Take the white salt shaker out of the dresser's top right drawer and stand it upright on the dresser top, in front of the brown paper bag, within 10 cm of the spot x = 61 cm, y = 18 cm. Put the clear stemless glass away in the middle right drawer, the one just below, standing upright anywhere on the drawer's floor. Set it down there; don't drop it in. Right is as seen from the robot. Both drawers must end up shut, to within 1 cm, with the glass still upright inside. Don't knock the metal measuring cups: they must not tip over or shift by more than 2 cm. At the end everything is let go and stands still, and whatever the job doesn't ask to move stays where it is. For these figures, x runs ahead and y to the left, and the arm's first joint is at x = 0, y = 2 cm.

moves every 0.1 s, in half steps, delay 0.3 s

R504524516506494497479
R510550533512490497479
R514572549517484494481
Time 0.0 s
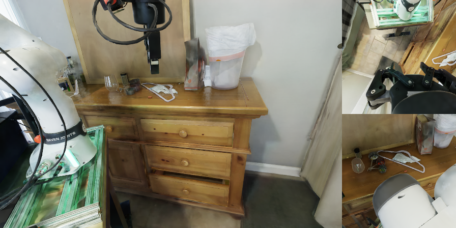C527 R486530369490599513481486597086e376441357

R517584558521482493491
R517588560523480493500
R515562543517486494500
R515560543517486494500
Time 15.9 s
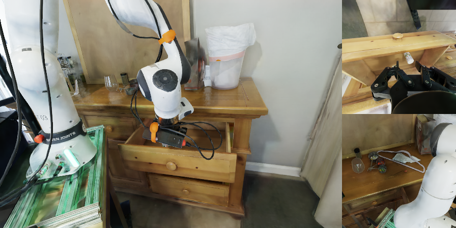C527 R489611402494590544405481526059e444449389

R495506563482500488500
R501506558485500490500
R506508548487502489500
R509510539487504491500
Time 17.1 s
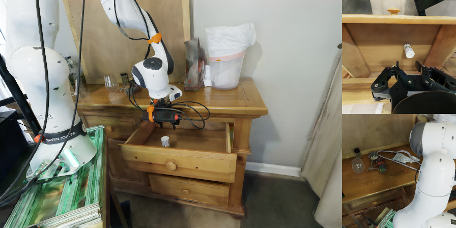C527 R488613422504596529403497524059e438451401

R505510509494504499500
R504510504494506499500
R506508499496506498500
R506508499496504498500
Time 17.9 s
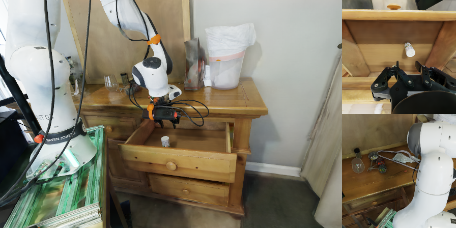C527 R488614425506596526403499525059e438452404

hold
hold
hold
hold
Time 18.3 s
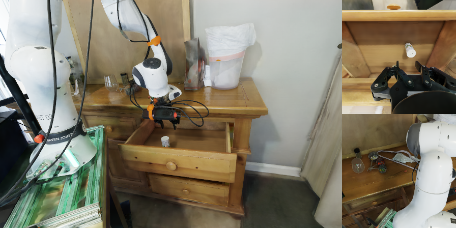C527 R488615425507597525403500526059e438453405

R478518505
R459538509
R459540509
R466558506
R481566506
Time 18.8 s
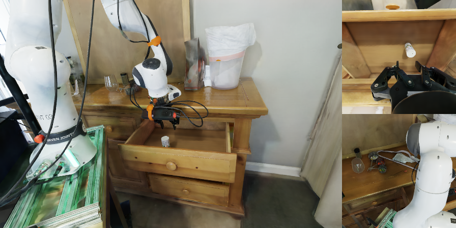C527 R487616425507596525404500529059e438454407

R491570505
R497564506502494500500
R504558504504494500500
R510546503504494498500
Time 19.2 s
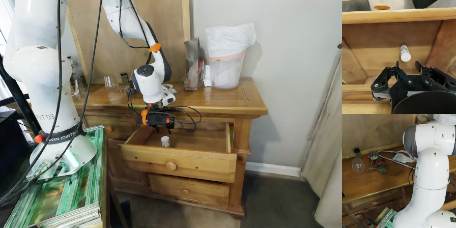C527 R481623426507597523404500529059e439459412

R514538502504496498500e500536538
R515530504504496498500e494530535
R513524505504494498500
R509522505504496498500
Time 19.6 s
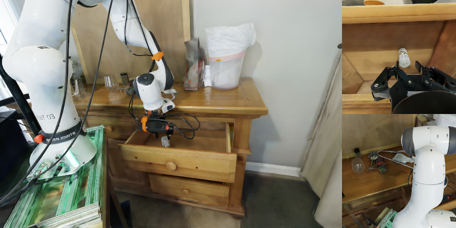C527 R480631426506597523404499529059e441465418

R509522505506496499500
R508520503506496499500
R510514501506496497500e492516521
R510508501506496497500e490512517
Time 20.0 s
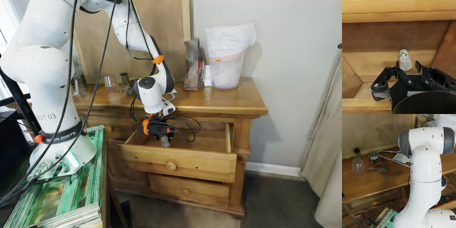C527 R480634426506597522404500528059e441468422

R510504503504496498500
R507502505504496498500
R507500505506496499460
R508498503506498499460
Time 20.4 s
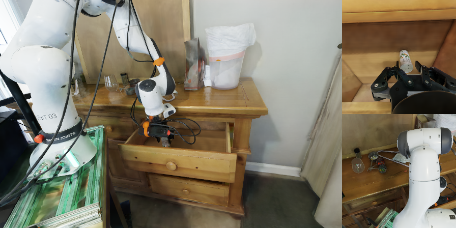C527 R480636426507597523404500528059e440470424

R508498499504498500460
R504498498502498500460
R498500500502496500460
R496500500500496500460
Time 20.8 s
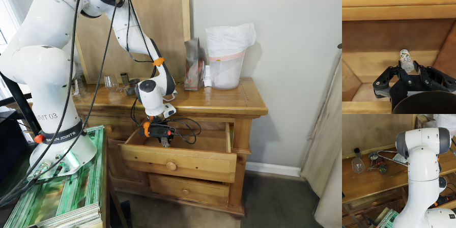C527 R481636427507597524404500528042e440470424

R496500500500498500460
R496500498
R496500498
R496500498
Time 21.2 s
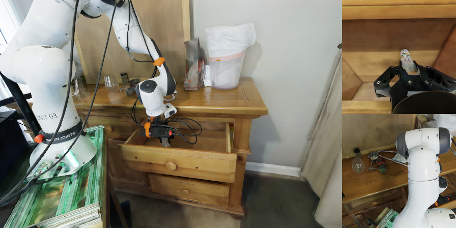C527 R482636427507597525404500527042e440470424

R496500498
R496500498
R496500498
R496500498
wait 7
R498476498
R498450498
R500424502
R509400507
R523386505
R532380502
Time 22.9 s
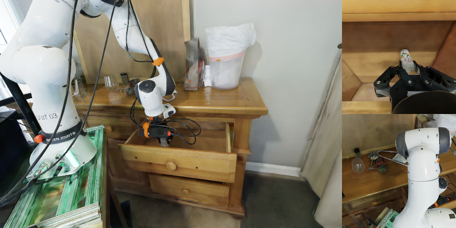C527 R479635425506597524403499526042e439468423

R563382485502496498490
R589386467502492498490
R606396457504492496490
R609408455503494494490
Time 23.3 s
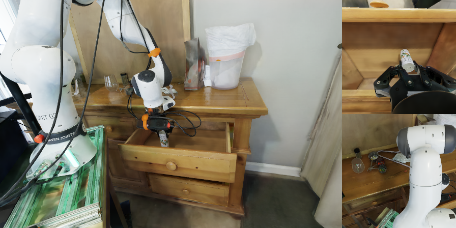C527 R482621424503597524403498523042e437458413

R604416458503494494490
R572438477504496498490
R579424483504494498490
R588406481504490498490
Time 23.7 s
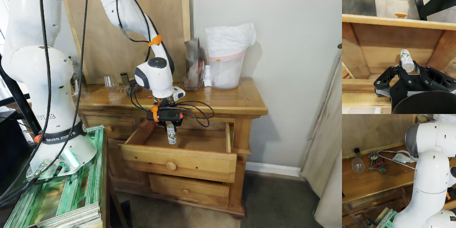C527 R494612417504597524402499518042e437452404

R599376486504486498490
R606350494505486495490
R581374505507492495490
R568366516507494495490
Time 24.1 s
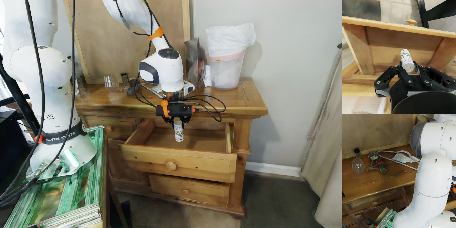C527 R505602411500597522401498510042e435447395

R559358519505492495490
R564344531504488496490
R556372530505492493490
R560364533505492493490
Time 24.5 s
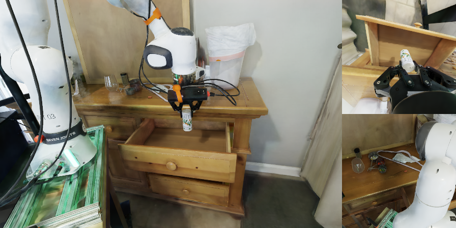C527 R511588411499597524400497505042e431443386

R561388543504490496490
R567398557500490496490
R573410570499490494490
R574434580495490495490
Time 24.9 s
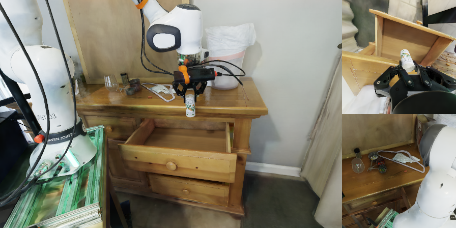C527 R516573416497596526400498498042e426440378

R573456586495490495490
R573474592493490495490
R565484573493496495490
R567494577495494495490
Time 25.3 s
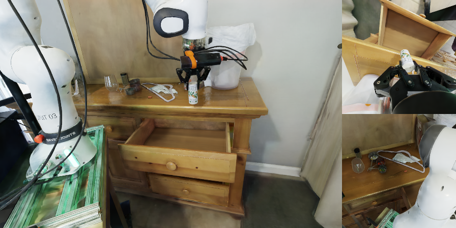C527 R521563428495596528400498490042e426440380

R568498581495494495490
R569496587497492494490
R563494575499492494490
R557506558499494494490e538532548
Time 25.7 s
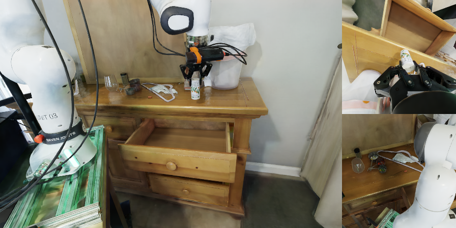C527 R525565438494596526401498487042e430443389

R551516540499496494490
R548518529
R549516524
R549510522501500494490
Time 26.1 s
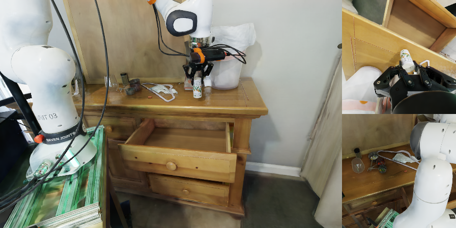C527 R527569446493597525401497484042e433446396

R549504522503500492490
R547502523503500492490
R547500523503500492490
R547500523503500490490
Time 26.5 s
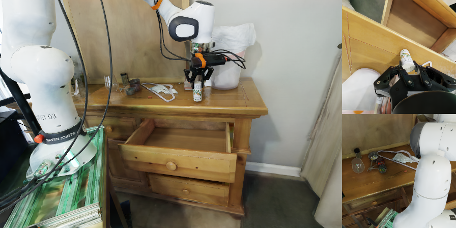C527 R528573447492597524402496483042e435448398

R547500523503500490490
R547500519501500490490
R544500515501502490490
R544500513501502490490
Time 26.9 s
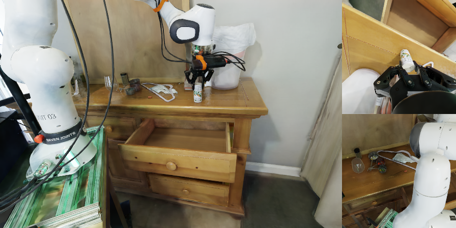C527 R528574448491596525402496483042e436450400

R544500513501502492490
R544500513501502490490
R542500513501500490490
R537500510499500492490
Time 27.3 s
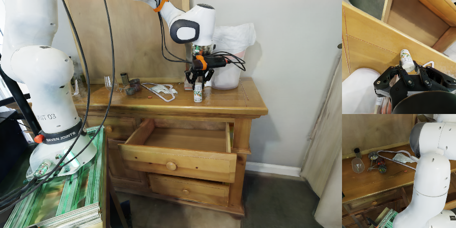C527 R528574448492596525402496483042e437450400

R525498507
R515498504
R506498501
hold
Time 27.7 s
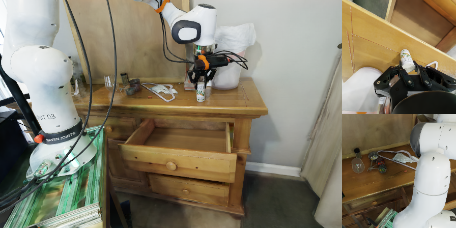C527 R533574450495597525401499483042e438451401

R498498498
R496498496
R496498496
R496498496
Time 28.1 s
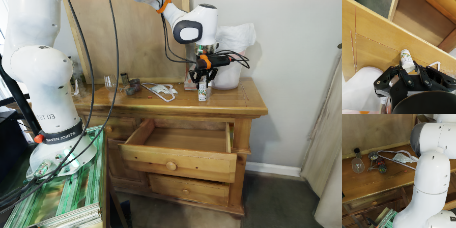C527 R534574450496597525402500483042e439452402

R496498496
R496498496
R496498496
R496498496
R496498496500502500522
R496498496500502500522
R496498496500502500522
R496498498500500500516
R498496500500500500507
R498494500
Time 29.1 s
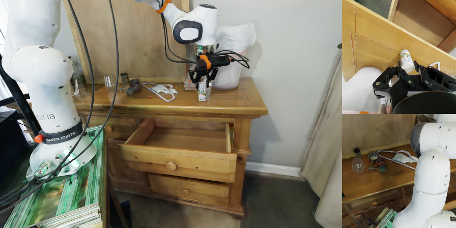C527 R534575450495597525401500483060e439452402

R498494502
R498494502
R498494500
R498496500
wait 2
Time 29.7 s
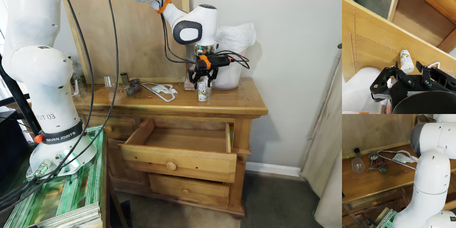C527 R534574450496597525401500483064e439452402

R496468498
R496434496
R483428472505506505506
R469434445512512513506
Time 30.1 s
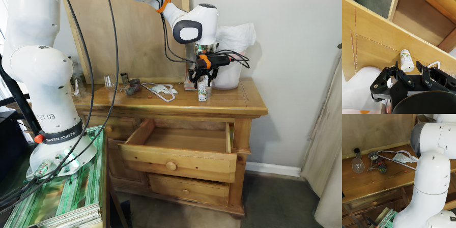C527 R534574450496597525401500483064e438451400

R460454430514512518500
R452482417516514520500
R450504417519514522500
R448516418521514522500
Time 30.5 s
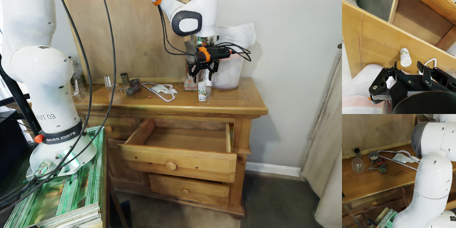C527 R533564443495596528401498489070e435447394

R456516439518510518500
R458516438520510516500
R459512440522512516500
R458514432524514517500
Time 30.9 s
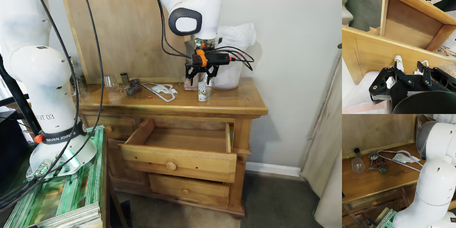C527 R527567432490594534401491496070e433444388

R465508442522512516500
R467508439524512515500
R467508439524512515500
R466510434526514515500
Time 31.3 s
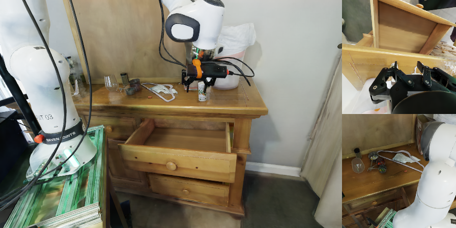C527 R521571420485590541402482504070e433443383

R473506445522512512500
R475506443523512511500
R473508441523514511500
R472512433526516513500
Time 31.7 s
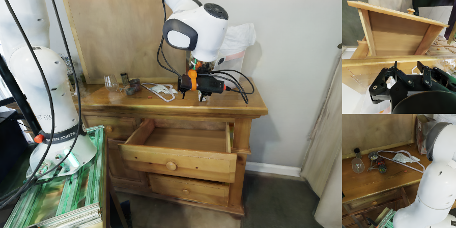C527 R516574410482586548404474509070e434442380

R479510444523514509500
R483520442523514511500
R483530442522516512500
R482540436524518515500e563532503
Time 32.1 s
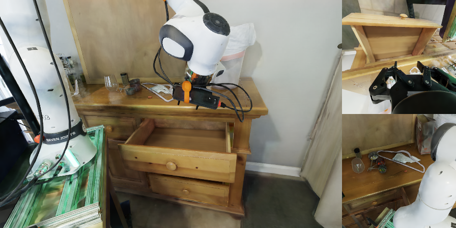C527 R510576400480580556407467514070e435443377

R489538445520514512500
R490548447517512510500
R490556453517512506500
R488564453517510506500
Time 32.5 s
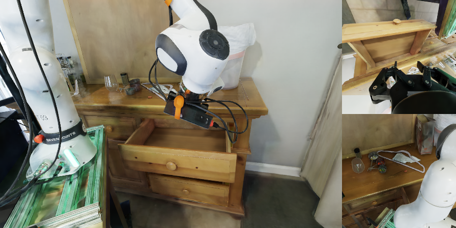C527 R504581389479573565412457519070e441445375

R494558462515508504500
R496566464512506503500
R498574468510504501500
R500582466510504499500
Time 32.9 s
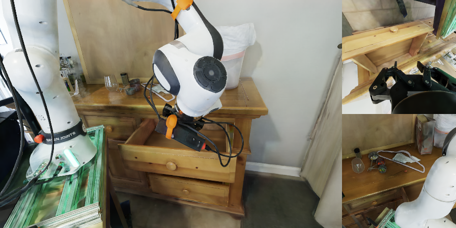C527 R499588383479569569415452522070e447449375

R507570471510502499500
R507578473510502499500
R509584477510502497500
R508594479510504497500
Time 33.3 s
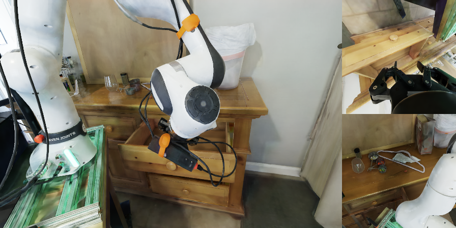C527 R494598378478567571417449523070e455455376

R510582483510502497500
R508586481510502497500
R508592481510502497500
R508598481510504497500e567592474
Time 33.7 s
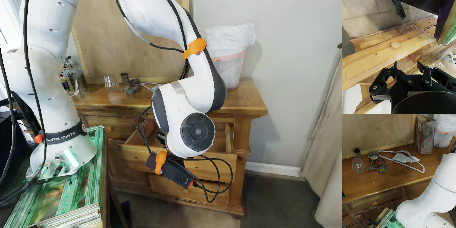C527 R491609375478566572418448523070e464463376

R510586483510504497500e557582473
R507590491507504495500
R508596499507504493500
R509588505505504493500
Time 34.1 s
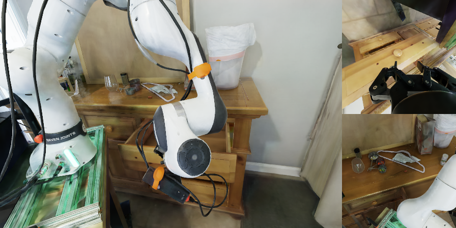C527 R488620373477564573419446522070e471472375

R509588525503502494500
R511584539503502494500
R518568546501502492500
R521554544501500492500
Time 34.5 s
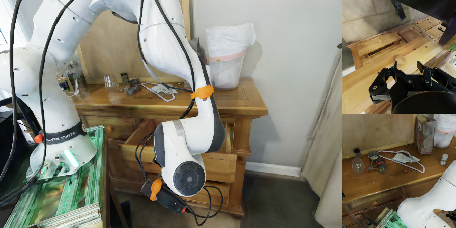C527 R485629375478562575420444522070e476480373

R527540539499500492500
R533530536499502492500
R534524536499502492500e503512512
R534520546501502494500
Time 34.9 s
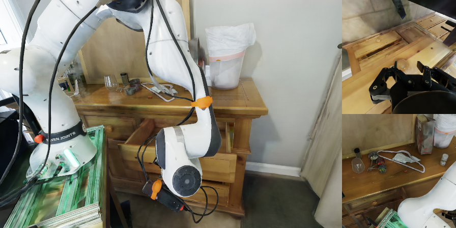C527 R485635382477561576420444521070e478484375

R533518561501502494500
R534516564500504496500
R540512582500504496500
R546508603502504496500
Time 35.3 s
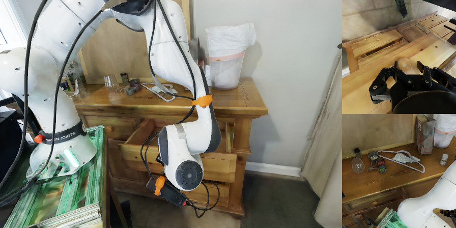C527 R487637387477562575419445521070e478485377

R551504621503504494500
R547502605503504494500
R547502607504504496500
R547502609504504496500
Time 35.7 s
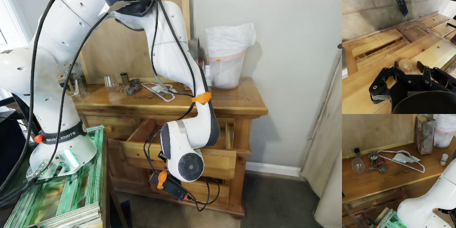C527 R489638397478563574419446522070e477484381

R550502615505504495500
R546502603505504495500
R547502609505504495500
R548502613505504495500
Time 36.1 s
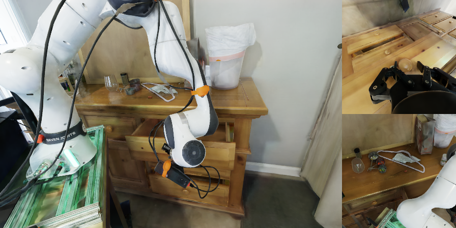C527 R492638407478563574419446522070e476484386

R551502621505506495500
R547502609505504495500
R548502613505504495500
R550502617505504495500e497516529
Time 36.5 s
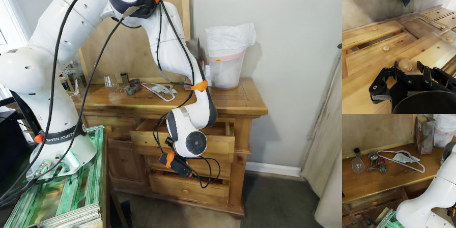C527 R495638418478563574419446522070e475484390

R551502623505504495500e497518529
R547502611505506495500
R547502605507506495500
R544502596508506497500
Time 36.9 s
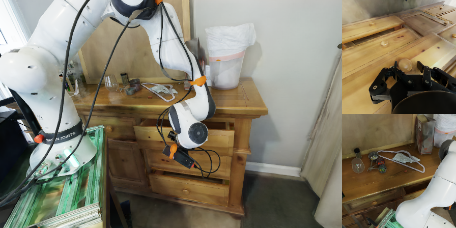C527 R499638431477564573419446522070e473484394

R541504588508506497500
R540506580508506497500
R539508574508506497500
R536508566508506497500
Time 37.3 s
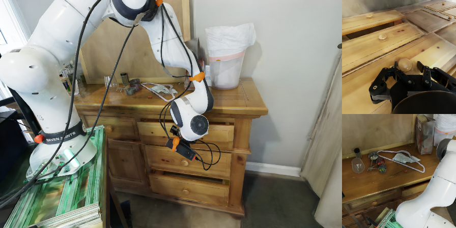C527 R501637439478564573419446522070e473484397

R536510562508506497500
R533510559505506495500
R533510559505506495500
R533510559505506495500
